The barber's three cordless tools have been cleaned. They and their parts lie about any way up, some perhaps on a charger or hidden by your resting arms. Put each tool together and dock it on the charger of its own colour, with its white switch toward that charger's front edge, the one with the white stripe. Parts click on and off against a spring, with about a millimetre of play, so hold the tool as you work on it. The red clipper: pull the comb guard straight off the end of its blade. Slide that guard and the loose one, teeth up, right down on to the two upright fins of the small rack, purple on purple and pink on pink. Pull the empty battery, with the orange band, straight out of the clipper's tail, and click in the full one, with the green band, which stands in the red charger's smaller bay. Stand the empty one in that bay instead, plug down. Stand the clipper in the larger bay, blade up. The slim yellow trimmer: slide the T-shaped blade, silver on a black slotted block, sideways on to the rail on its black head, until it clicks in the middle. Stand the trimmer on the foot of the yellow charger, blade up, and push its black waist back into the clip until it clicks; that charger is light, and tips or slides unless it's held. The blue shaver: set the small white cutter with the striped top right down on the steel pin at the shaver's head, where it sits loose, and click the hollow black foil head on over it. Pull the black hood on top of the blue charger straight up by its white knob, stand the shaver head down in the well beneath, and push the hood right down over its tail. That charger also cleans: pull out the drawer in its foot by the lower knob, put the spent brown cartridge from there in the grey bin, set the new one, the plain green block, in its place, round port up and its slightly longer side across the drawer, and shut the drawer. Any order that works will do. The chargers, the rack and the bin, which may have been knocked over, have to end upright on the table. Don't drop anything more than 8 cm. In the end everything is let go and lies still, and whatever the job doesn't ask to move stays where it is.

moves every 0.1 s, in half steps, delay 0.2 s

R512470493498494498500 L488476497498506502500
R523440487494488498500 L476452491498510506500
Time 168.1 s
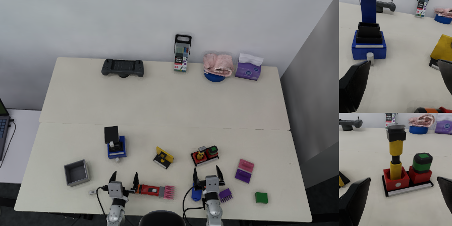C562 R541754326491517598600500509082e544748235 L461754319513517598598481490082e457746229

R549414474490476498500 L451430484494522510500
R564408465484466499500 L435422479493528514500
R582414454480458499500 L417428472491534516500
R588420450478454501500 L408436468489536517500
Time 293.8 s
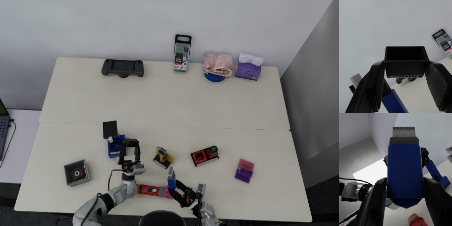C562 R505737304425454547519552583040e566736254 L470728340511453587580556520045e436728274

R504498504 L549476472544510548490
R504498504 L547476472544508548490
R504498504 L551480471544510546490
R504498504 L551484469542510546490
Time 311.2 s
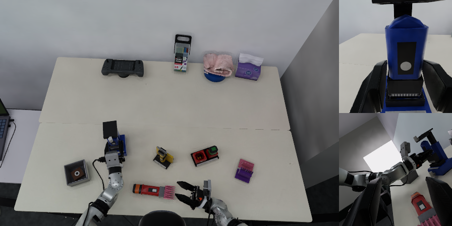C562 R511741302412467534512554583053e571730255 L447746349486501599599501514040e435734265

L502502504
L502506504
L502508504
L504508504
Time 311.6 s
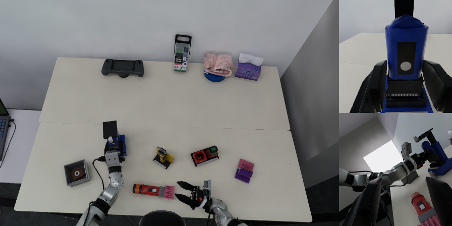C562 R511741302412467534512554583053e571730255 L446747349485502599599501515040e436734266

L502506504
L502502502
L504498502
L504498502
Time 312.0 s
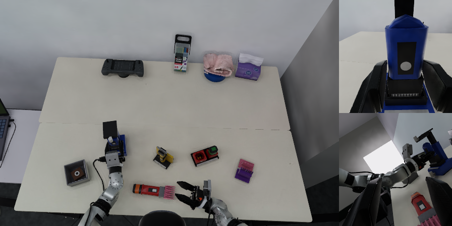C562 R511741302412467534512554583053e571730255 L446749350486501599599501514040e437735266

L504498502
L504498502
L504498502
L502498502
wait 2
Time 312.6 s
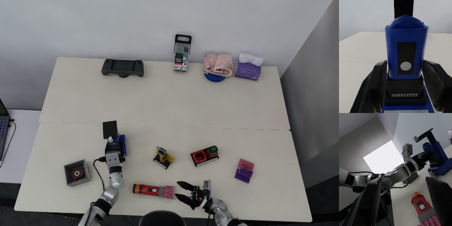C562 R511741302412467534512554583053e571730255 L447749350485501599599501515040e437735266

hold
L500506502
L500512502
L500510500
L498504500
L500500500500500500516
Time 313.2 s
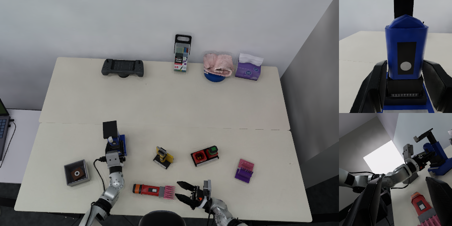C562 R511741302412467534512554583053e571730255 L447750350485502599599500515040e437736266

L500500500500500500516
L500500500500500500513
hold
hold
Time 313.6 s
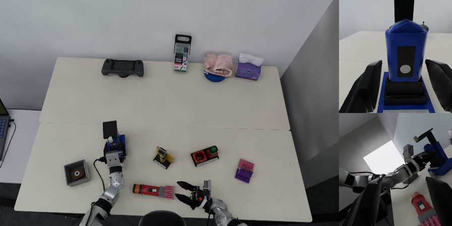C562 R511741302412467534512554583053e571730255 L447750350485501599599500515053e438736266

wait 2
L505502472
L509502443
L524478417508502500500
L536452408518506499500
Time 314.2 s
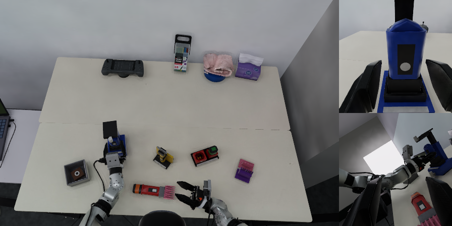C562 R511741302412467534512554583053e571730255 L447750347485501599599500515054e436736264

L531410428532506502474
L520384451540502506474
L503396488534498506486
L491420512524496505500
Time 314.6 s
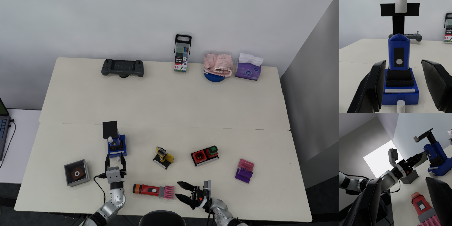C562 R511741302412467534512554583053e571730255 L451738333487486598599500513030e431734256

L487458517512496503500
L488486509e502504498
L492504500e504506492
L492502500
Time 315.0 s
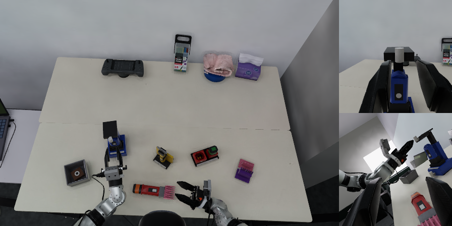C562 R511741302412467534512554583053e571730255 L450727335486474596599500514029e429732258

L494502500
L496504498
L496504498
hold
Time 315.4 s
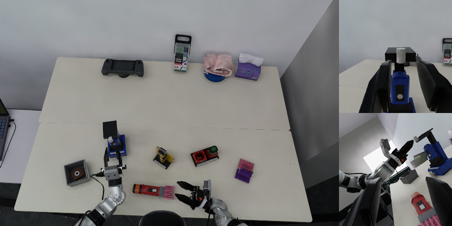C562 R511741302412467534512554583053e571730255 L450727335486474596599500515029e430732257

hold
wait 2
L499500512
L495500524
L493502522
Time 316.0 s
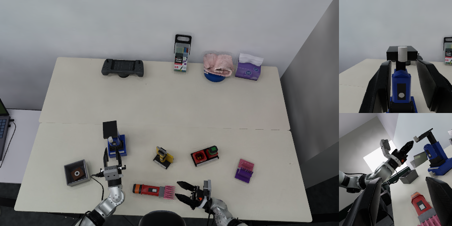C562 R511741302412467534512554583053e571730255 L449728335485475596599501515029e430732257

L493500520
L497496518
L497492520
L497496514
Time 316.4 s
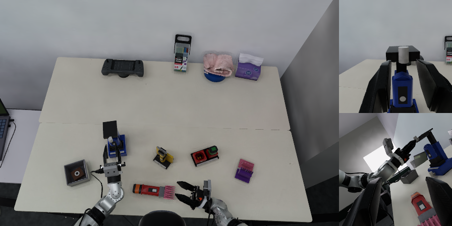C562 R511741302412467534512554583053e571730255 L449727339486475596599501515029e431733259

L497496514
L497494516
L497494520
L497496516
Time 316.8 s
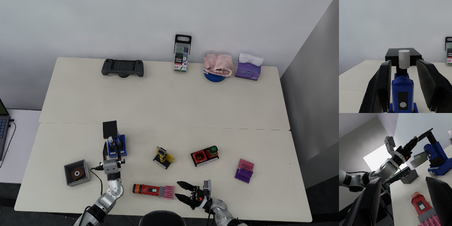C562 R511741302412467534512554583053e571730255 L448727341486475596599501515029e431732261

L498498510
L500496504
L500496504500500498471
L500496502500500498471
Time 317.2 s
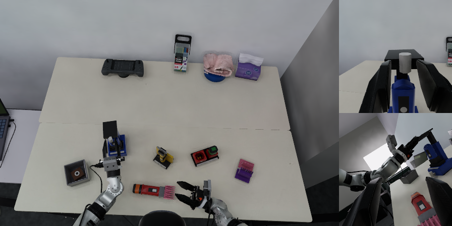C562 R511741302412467534512554583053e571730255 L448727343486475596599502515029e432732262

L500494502502500498486
L502494502502500498487
L500494502502500498487
L500496502502500498487
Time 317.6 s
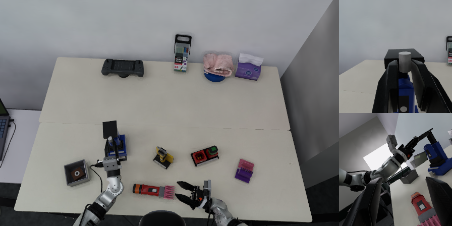C562 R511741302412467534512554583053e571730255 L448727343486476596599501515014e432732262

hold
hold
hold
hold
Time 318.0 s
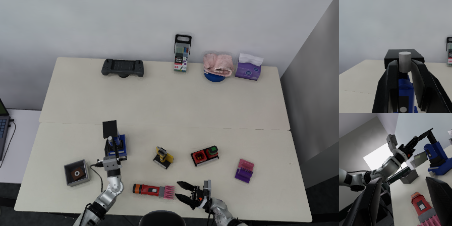C562 R511741302412467534512554583053e571730255 L448727343485476596599501515014e432733262

L500514500
L500526500
L500528500
L500532498
L500534498
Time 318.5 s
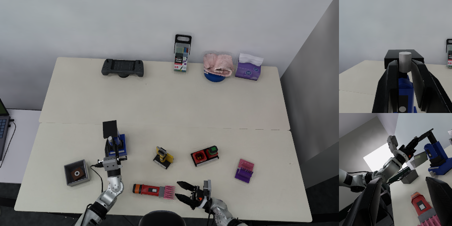C562 R511741302412467534512554583053e571730255 L448728344485474595599499515014e433734262

L500536498494500502490
L500534498494500502490
L502526496494500502490
L500528496494500502490
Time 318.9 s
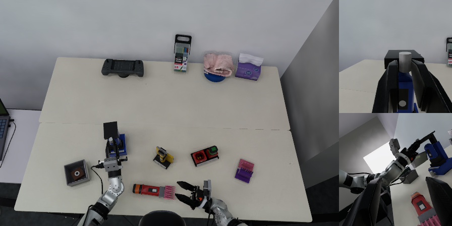C562 R511741302412467534512554583053e571730255 L448731344485473595599499515014e435735263

L502530496494500502490
L500534496494500502490
L500530496494500502490
L502524496494500502490
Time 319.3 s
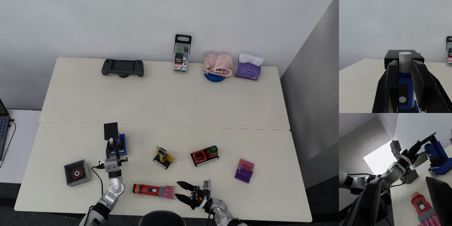C562 R511741302412467534512554583053e571730255 L448733344485473595599499515014e436736262

L502520496494500502490
L502518496494500502490
L502518496494500502490
L502518496494500502490
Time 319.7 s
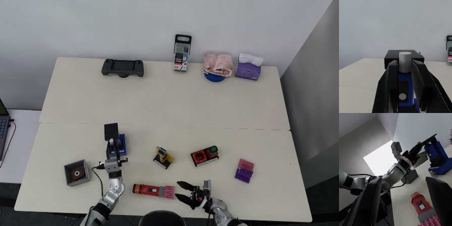C562 R511741302412467534512554583053e571730255 L448734344485473595599499515014e436737262

L502516498
L502512498
L502508500
L500506500
hold
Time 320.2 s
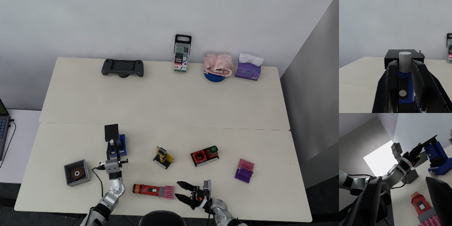C562 R511741302412467534512554583053e571730255 L448736343485475596599500515014e436737262

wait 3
L500502500
L500506500
L500504498
hold
L500504500500500500516
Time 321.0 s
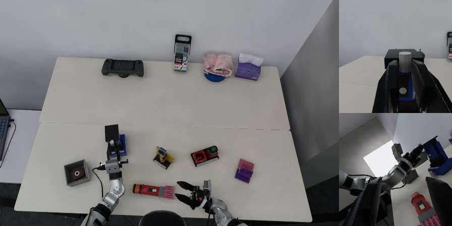C562 R511741302412467534512554583053e571730255 L448737343485475596599500515014e436737262

L500504500500500500516
L500502500500500500512
L500494500
L502492500
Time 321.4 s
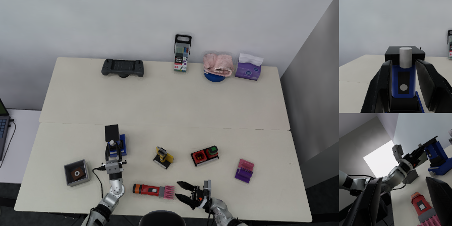C562 R511741302412467534512554583053e571730255 L447738343485476596599501515027e437737262

L500494500
L500496500
R523520511499508488500 L501498486
R543538524499516474500 L505500470
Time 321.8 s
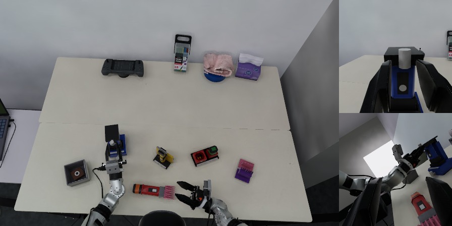C562 R511741302412467534512554583053e571729254 L448737343486475596599500515028e436737261

R560554543500528460500 L506502464
R565556555502534452500 L510504465
R565552563504538450500 L507504480
R567544567504540450500 L506502492
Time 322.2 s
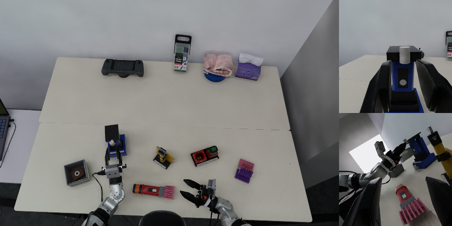C562 R519748308413484546533551580053e573727254 L448738338485475596599500515028e435737259

R572534571506542450500
R576530570506544452500
R582522572506544454500
R586518574506546454500
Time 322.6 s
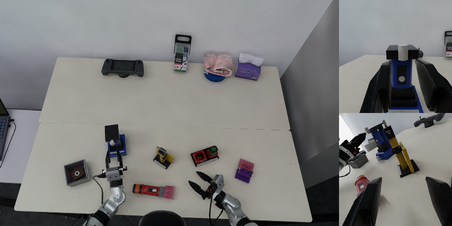C562 R531756319426508567565535568053e575724255 L449738337486475596599501515028e435737257

R592512578506546454500
R594510578506546456500
R584508572506540462500e491506518
R569508565504534468500e487512521
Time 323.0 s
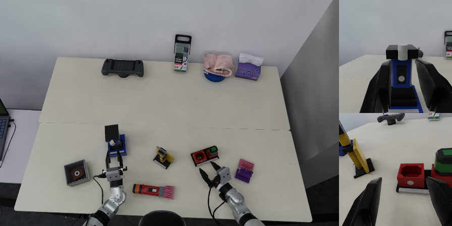C562 R543758330447520582585516550053e575722257 L449738337486475596599500515028e435737257

R544498544505522480500
R529494525503512488500
R514492509504504496500
R510492508
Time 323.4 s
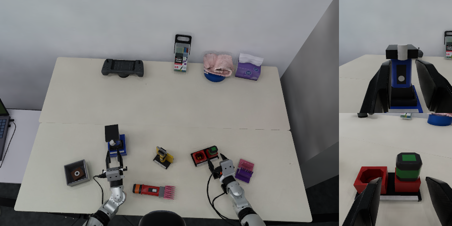C562 R552760339465526590593502536053e573723260 L449738337486475596599500515028e435737257

R508490508
R506490508
R504492506
R502494504
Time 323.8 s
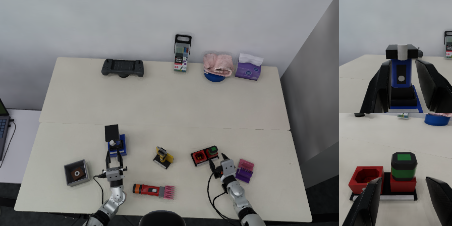C562 R554760340467526591594501534053e573723260 L449738337486475596599500515028e435737257

hold
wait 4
R494502510
R489506521
R493508518
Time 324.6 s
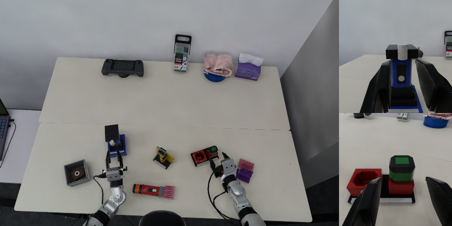C562 R554759341467525591594500534053e573724261 L449738337486475596599500515028e435737257

R497512514
R497512512496500500500
R495512514
R498512510
